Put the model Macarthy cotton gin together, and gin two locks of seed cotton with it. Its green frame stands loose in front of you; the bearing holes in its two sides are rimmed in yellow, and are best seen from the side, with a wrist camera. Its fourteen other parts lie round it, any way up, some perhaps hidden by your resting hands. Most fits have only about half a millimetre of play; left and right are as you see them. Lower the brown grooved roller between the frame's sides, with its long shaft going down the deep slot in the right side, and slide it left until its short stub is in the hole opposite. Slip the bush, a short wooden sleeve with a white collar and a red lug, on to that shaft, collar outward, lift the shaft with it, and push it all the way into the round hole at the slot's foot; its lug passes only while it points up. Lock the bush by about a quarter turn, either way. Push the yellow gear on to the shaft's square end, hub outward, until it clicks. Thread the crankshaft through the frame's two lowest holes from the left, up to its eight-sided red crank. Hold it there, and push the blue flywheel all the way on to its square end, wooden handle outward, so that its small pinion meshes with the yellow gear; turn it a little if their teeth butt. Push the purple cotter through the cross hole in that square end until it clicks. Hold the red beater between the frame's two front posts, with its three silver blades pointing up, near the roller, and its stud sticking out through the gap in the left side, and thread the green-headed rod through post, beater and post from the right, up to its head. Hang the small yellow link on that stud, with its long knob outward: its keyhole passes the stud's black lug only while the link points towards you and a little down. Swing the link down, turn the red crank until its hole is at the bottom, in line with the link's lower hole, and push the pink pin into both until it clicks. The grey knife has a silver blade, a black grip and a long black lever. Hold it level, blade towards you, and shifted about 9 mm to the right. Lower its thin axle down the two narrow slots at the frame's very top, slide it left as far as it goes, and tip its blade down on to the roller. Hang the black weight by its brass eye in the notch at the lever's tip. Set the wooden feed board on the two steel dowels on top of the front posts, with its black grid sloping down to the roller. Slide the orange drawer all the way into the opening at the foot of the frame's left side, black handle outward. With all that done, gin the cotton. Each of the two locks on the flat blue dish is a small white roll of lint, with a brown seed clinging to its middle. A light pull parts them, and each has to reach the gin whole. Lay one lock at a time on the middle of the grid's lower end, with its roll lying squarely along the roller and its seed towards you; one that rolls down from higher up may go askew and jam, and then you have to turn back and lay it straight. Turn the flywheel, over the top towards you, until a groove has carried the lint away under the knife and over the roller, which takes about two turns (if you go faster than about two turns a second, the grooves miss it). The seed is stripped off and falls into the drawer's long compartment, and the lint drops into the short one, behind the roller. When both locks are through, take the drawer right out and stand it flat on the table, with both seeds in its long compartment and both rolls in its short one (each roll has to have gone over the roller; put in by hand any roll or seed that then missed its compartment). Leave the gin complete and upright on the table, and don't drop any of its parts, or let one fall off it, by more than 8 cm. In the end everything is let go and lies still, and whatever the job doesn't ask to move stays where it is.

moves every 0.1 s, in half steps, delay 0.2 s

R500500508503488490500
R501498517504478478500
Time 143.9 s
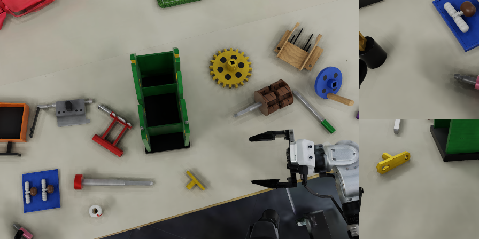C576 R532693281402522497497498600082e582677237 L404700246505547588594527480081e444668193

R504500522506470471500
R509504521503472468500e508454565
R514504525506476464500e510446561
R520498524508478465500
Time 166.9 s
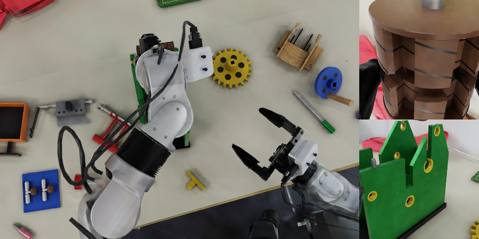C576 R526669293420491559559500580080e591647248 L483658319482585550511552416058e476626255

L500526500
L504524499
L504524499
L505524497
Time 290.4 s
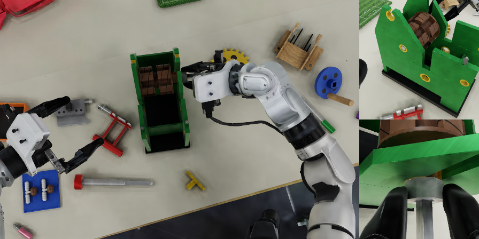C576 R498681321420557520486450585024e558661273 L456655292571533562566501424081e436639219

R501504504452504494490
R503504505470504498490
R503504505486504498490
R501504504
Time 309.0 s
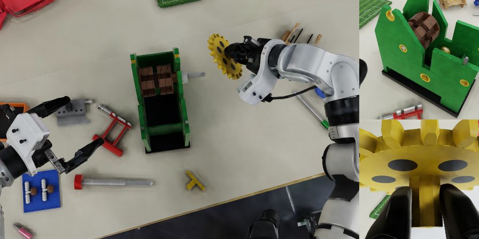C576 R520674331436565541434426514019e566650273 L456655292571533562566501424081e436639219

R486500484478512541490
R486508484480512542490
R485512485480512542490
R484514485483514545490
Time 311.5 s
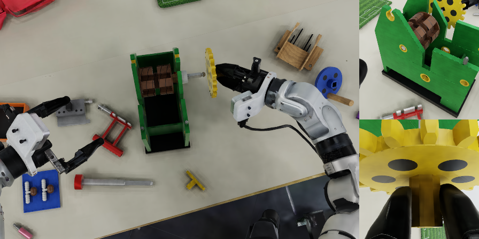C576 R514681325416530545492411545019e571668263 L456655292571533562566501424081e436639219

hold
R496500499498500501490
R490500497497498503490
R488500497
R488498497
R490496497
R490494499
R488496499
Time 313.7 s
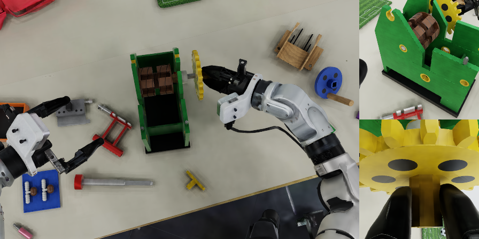C576 R506681323415530544493412547019e569669264 L456655292571533562566501424081e436639219

R488500499
R488500497
R488500497
R487500496
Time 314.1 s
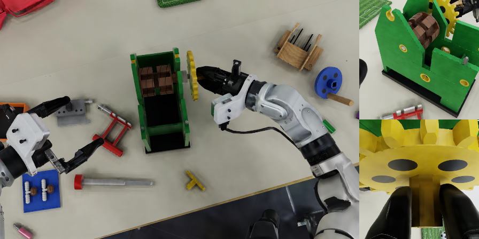C576 R504681323415530544493412547019e568670264 L456655292571533562566501424081e436639219

R485500496
R491500495
R495500496
R495500496
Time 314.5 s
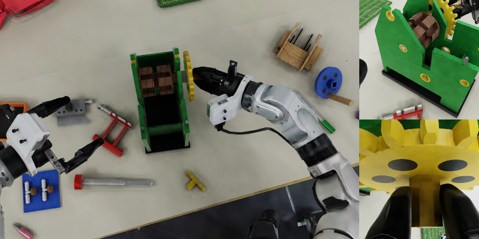C576 R503681323415530544493412546019e567670264 L456655292571533562566501424081e436639219

R495500496
R495500496
R495500496
R495500496
R497500497
R497500497
R497500497
R497500497
R497500497
R497500497
hold
R499500498
R498500499499500502520
R498500499500500500520
R502500501500500500516
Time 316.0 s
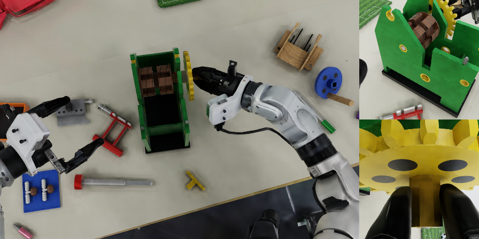C576 R502681323415530544493412546021e567670264 L456655292571533562566501424081e436639219

R505500504
R505500504
R505500504
R505500504
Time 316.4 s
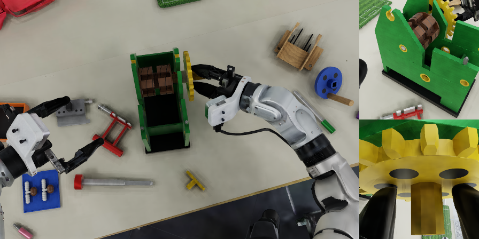C576 R502681322415529543493412546037e567670264 L456655292571533562566501424081e436639219

R534496499 L509520490497508512468
R563492497 L516542482492516521468
R554490495497502503500 L513540483492516521481
R536482483491502518500 L512544481490518522500
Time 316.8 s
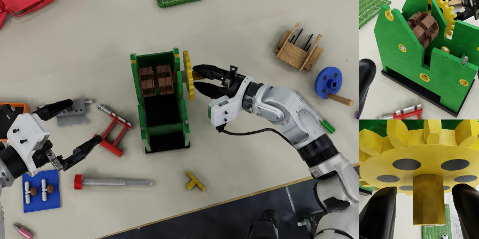C576 R507682322416531544492412546038e569670263 L457657291572537559563502422053e436639219

R533482472481504530500 L515552475488522528500
R532480468476508539540 L516560467484526533500
R522476467476508541540 L515560463484526533500
R519474470476510541530 L513554462484528533500
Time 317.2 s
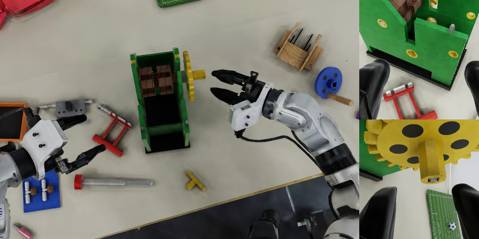C576 R513680317413524543504416555051e575671258 L459665287572551548553505415050e436640219

R519474470476510541511 L513552460484528533500
R521474471474510540500 L509548461486528535500
R521476471472510540500 L507548460484528535500
R520478468470510539500 L502542463486526535500
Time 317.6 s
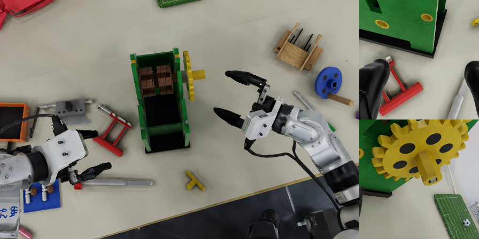C576 R517677311411510545525429565080e579673250 L462673280567567531537506407050e436639220

R520480468471512537500 L502538465486524535500
R518480466469510537500 L499536466487524538500
R518482466469510535500 L497534468487524538500
R520484466467510534500 L494530471489524538500
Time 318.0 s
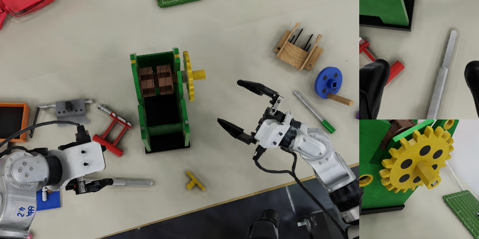C576 R519675306412501548540446574080e582674244 L462678275557580518523505403050e436638221

R521486464465510534500 L491526473491524539500
R521486464466508530500e509500448 L490522478491522537500
R518488468470506525500e507500454 L488518482493518533500
R515490475476504520500 L489514487494514527500
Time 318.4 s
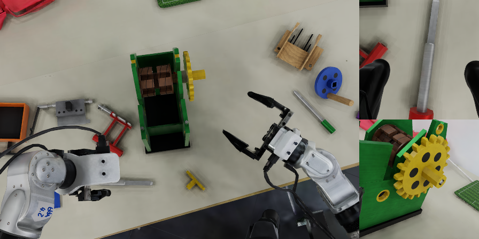C576 R523672299416493554554473580080e585674235 L462683270538592505506503400050e437637222

R509496484484502512500 L491510489497508518500
R508500486485502510500 L495506495499504510500
R508502486485504508500 L497504497
R509504484483504510500 L496504501
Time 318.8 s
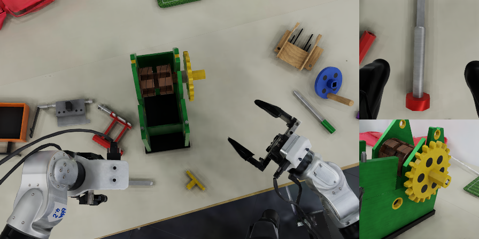C576 R525670296418490556557485581080e586674230 L461684268528596501500501400050e437637223

R509502484485502510500 L496504501
R509502484483502510500 L496502501
R508502486485502508500
R507504490488502505500
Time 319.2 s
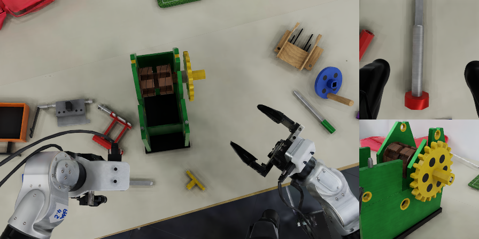C576 R526669294419489558559494581080e586673227 L461684268527596501499501400050e437637223

R505508495493502502500 Le502490501
R503510497 Le502490501
R503510497 L501502496
R503510497 L502504494
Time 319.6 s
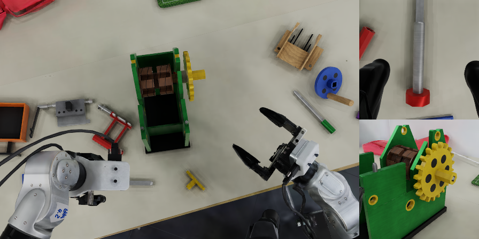C576 R527668292420489559559499581080e587672225 L460684269524597502499502400050e437636223

R503510497
R501508498
R501506498
R501504498
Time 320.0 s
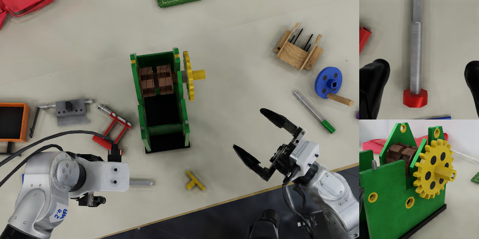C576 R527669292420490559560500580080e587672225 L460684268525597500499501400050e437636223

hold
hold
hold
L480516503
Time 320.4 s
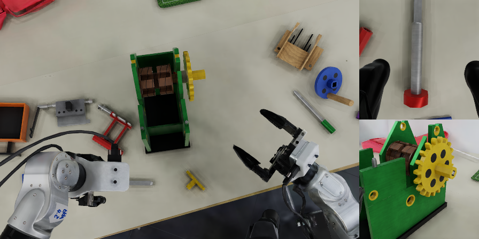C576 R527669292420490559560501580080e587672224 L460684268525597501499501400050e437636223

L461530505
L443542509
L437542509
L437544509
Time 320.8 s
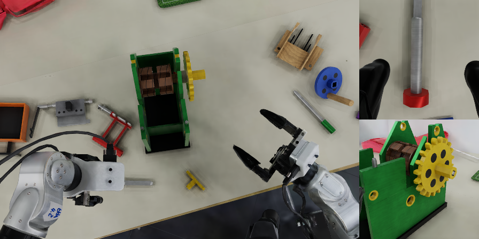C576 R527669292420490559560501580080e587672224 L456688268527596500499500400050e437637223

L440542508502502501500
L442546506
L446544505
L460532503
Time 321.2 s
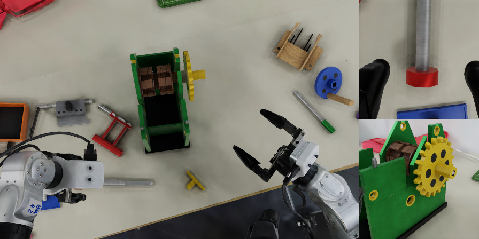C576 R527669292420490559560501580080e587672224 L446696270528596501499501400050e437641224

L475530501
L488532499
L495536496
L493530496
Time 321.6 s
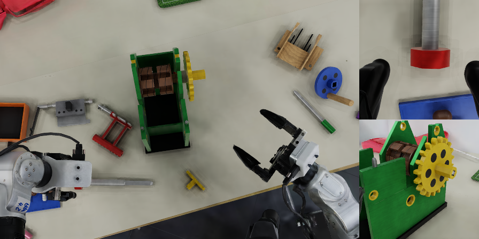C576 R527669292420490559560501580080e587672224 L442701271528596501499502400050e437644226

L495524496
L497522497
L497522495
L497522495
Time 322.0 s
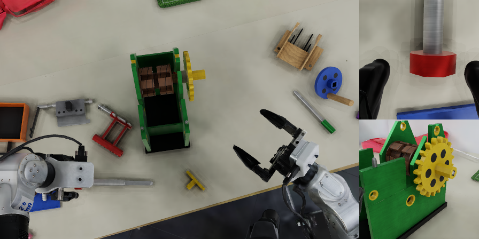C576 R527669292420490559560501580080e587672224 L442705271528596502499502400050e438646227

L499520496
L499514496
L497510495
L495508495
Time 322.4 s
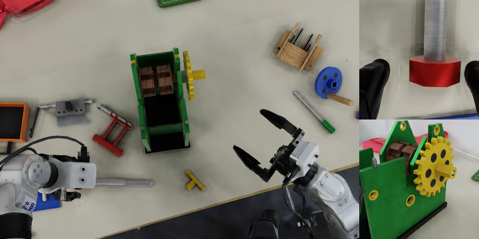C576 R527669292420490559560501580081e587672224 L442708271528596502499502400050e438647228

L495506495
L495506495
L495506495
L497504495
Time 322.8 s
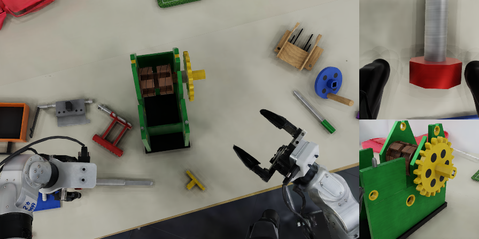C576 R527669292420490559560501580081e587672224 L442708271528596502499502400050e438647228

L499502498
hold
hold
L500502500500500500460
L500500500500500500460
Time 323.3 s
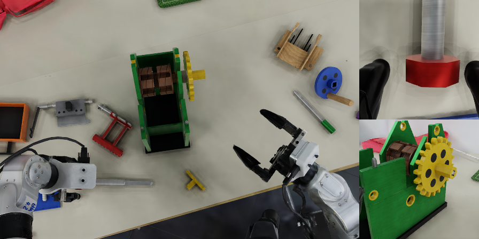C576 R527669292420490559560501580081e587672224 L442709271527596501499501400050e438648228

L500500500500500500463
L500500500500500500468
L500500500500500500468
L500500500500500500468
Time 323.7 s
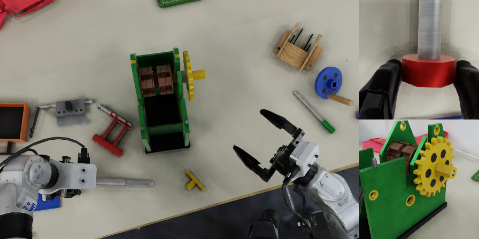C576 R527669292420490559560501580081e587672224 L442709270527596501499501400032e438647228

L500490500
L500480500
L499456502
L501436504
L505450505
L509474507
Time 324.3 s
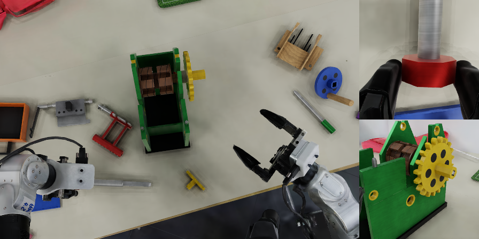C576 R527669292420490559560501580081e587672224 L440703270525597500499500400032e438646227

L507490506
L504490507
L506492508
L506492508
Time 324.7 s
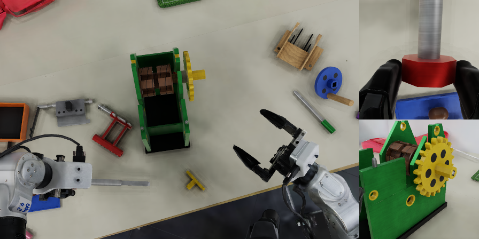C576 R527669292420490559560501580081e587672224 L441701270525597500499500400032e437644226

L503492505
L501494504
L501498502
hold
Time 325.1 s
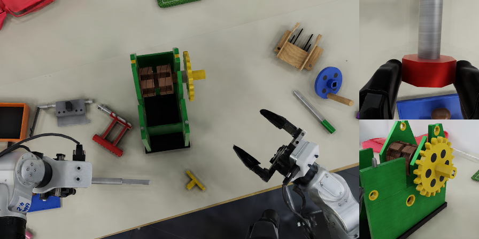C576 R527669292420490559560501580081e587672224 L441700270526596501499501400032e437643226

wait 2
L486492506516500501490
L471486515533500501490
L459478519543502502490
L460478522545504504490
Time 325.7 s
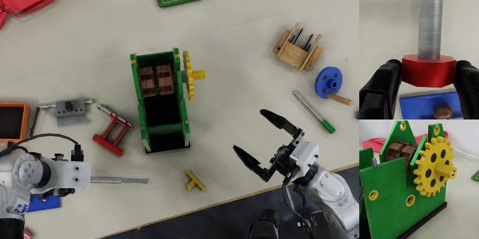C576 R527669292420490559560501580081e587672224 L440699271526596506499506400032e437643225

L455474520545502509490
L455470518544502513490
L460470522544504513490
L464472525544506513490
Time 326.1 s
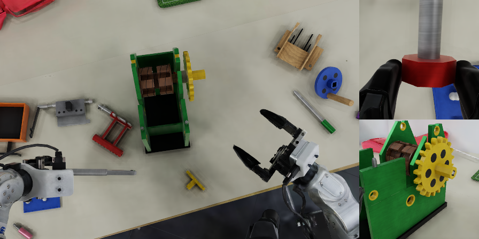C576 R527669292420490559560501580081e587672224 L432694275523591535498536407032e436641219

L468476526543504510490
L469478527543504508490
L475484528545502504490
L479490529545500503490
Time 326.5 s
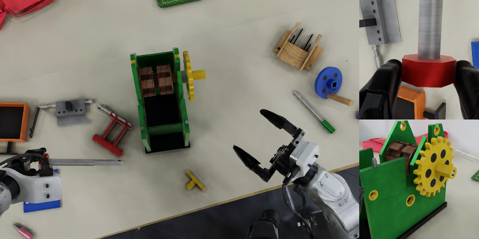C576 R527669292420490559560501580081e587672224 L427689281520579558493560420032e435641216

L491498533544500498490
L494502534545500496490
L500508537543498494490
L502512538543494494490
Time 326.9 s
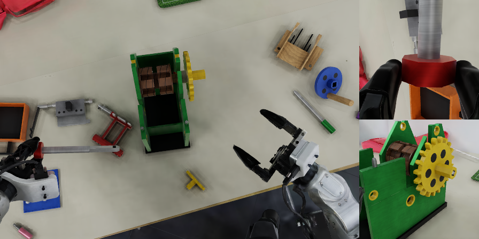C576 R527669292420490559560501580081e587672224 L426688287522560577494580440032e435645217

L511516543541494493490
L509516540538492496490
L512514532530494498490
L508512523523496500490
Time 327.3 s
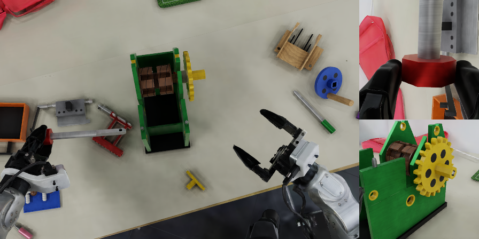C576 R527669292420490559560501580081e587672224 L429691295523537590501593462032e436651220

L505508518516496501490
L506510514513498499490
L504510509510498501490
L502510507510498501490
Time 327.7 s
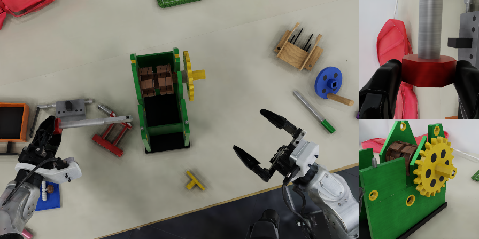C576 R527669292420490559560501580081e587672224 L432692300522525594503597474032e438656224

L501508504508498502490
L502506501
L502506499
L509506498
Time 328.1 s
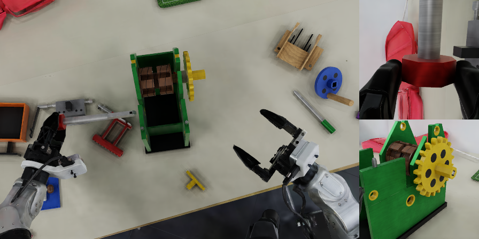C576 R527669292420490559560501580081e587672224 L433693302522520596503598479032e439658225

L509506498e498506487
L505506495e498506487
hold
hold
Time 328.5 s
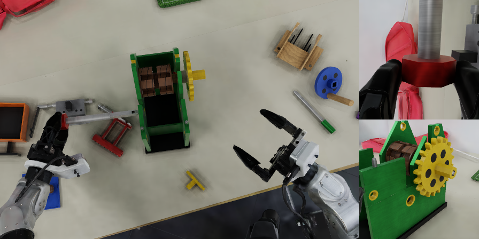C576 R527669292420490559560501580081e587672224 L434694302521520596503598479032e439659224

L499502496
L499504496
L499504496
hold
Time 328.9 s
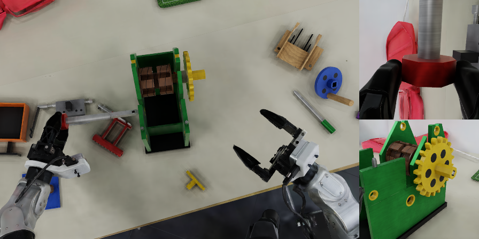C576 R527669292420490559560501580081e587672224 L434693302521520596503598479032e439659224

hold
hold
hold
L502502501498498499490
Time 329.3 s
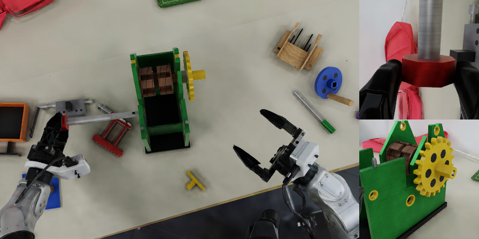C576 R527669292420490559560501580081e587672224 L434694302521520596502598479032e439659223

L504502501496496499490
L504502501
L503496503
L501496504
hold
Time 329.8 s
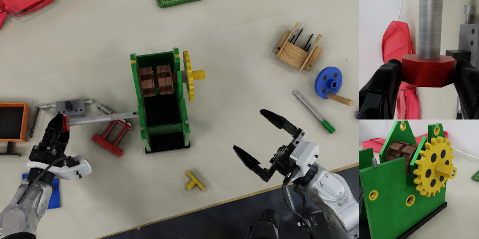C576 R527669292420490559560501580081e587672224 L435694301520522595502597477032e438659222

hold
hold
hold
hold
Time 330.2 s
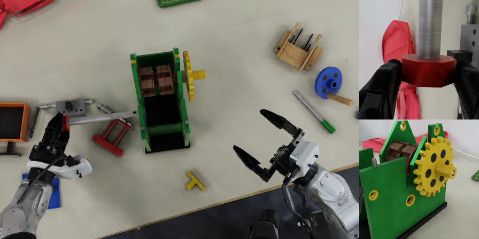C576 R527669292420490559560501580081e587672224 L435694302520522596503597477032e438659222

hold
hold
L502498501502500499490
L503496503
L501496502
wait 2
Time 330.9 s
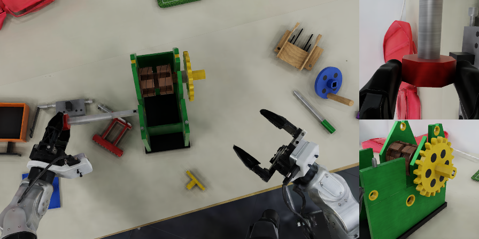C576 R527669292420490559560501580081e587672224 L435694302519521596504597478032e439659223

hold
L502500499502502501490
L504500499
L504502499
L502504499
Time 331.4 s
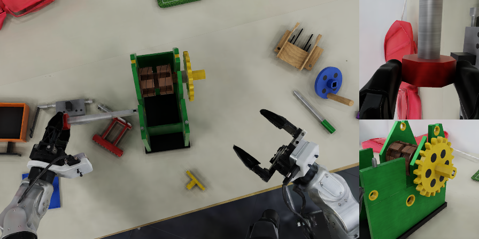C576 R527669292420490559560501580081e587672224 L435693302520520596504598479032e439659223

L501504498
L501504498
L501504496
hold
hold
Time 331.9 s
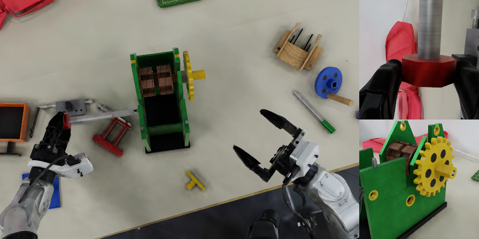C576 R527669292420490559560501580081e587672224 L436693302520520596504598479032e439659223

hold
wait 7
L504500501498500501490
L508500502
L508502502
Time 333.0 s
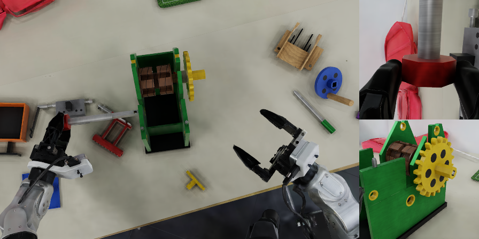C576 R527669292420490559560501580081e587672224 L436694302520520596503598479032e439659223

L508502502
L508502500498500501490
L510502501
L508504500
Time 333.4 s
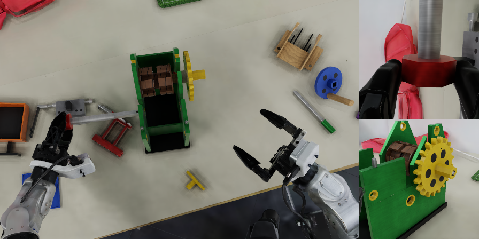C576 R527669292420490559560501580081e587672224 L437694302520521596502598478032e438659222

L508506500
L504506499
L504506499
L504506499
